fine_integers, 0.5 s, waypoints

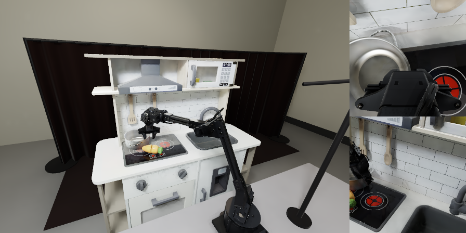R 421 176 39, 41 -8 -91, -19 -98 0, 27. Camera -197 337 396, 84 -40 -37, -42 -91 3
42091,17640,3884,30208,-2930,6581,2723

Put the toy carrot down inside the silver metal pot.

39925,17765,10177,30419,-1837,6598,2826
